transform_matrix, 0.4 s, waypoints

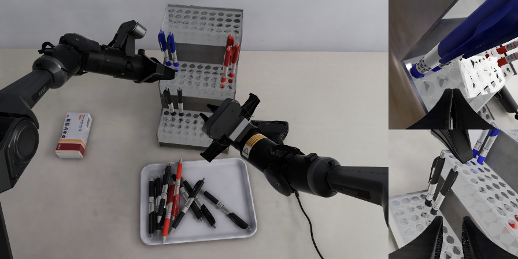R 401 -1 155, 71 61 -35, 71 -62 35, 18. L 505 96 165, 30 -78 -55, -53 -62 58, 0. Camera 12 5 718, 52 4 -85, 4 -100 -2
right matrix: 0.000 0.706 0.708 0.401 0.495 -0.616 0.613 -0.001 0.869 0.351 -0.349 0.155; gripper: 0.018
left matrix: 0.795 -0.525 0.304 0.505 -0.111 -0.618 -0.778 0.096 0.596 0.585 -0.550 0.165; gripper: 0.000

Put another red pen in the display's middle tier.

right matrix: -0.221 0.781 0.585 0.354 0.735 -0.261 0.626 0.029 0.641 0.568 -0.516 0.147
left matrix: 0.808 -0.511 0.292 0.504 -0.121 -0.630 -0.767 0.098 0.576 0.585 -0.571 0.156
